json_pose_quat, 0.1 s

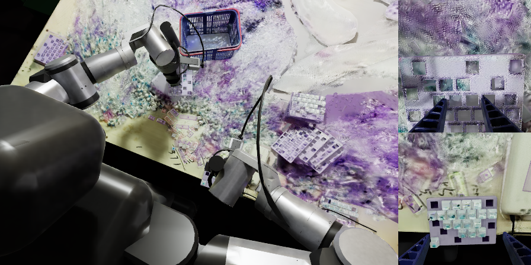R 202 -289 115, 17 1 -98, 9 -100 0, 86. L 490 20 38, 13 -20 -97, -92 -39 -4, 41. Camera 125 -218 925, 20 9 -98, 38 -93 0
{"right": {"position": [0.202, -0.289, 0.115], "rotation": [0.002, -0.995, -0.043, -0.087], "gripper": 0.086}, "left": {"position": [0.490, 0.020, 0.038], "rotation": [0.050, 0.828, -0.548, 0.108], "gripper": 0.041}}

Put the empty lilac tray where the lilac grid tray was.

{"right": {"rotation": [0.002, -0.995, -0.043, -0.088]}, "left": {"position": [0.489, 0.019, 0.047], "rotation": [0.049, 0.828, -0.548, 0.108], "gripper": 0.030}}
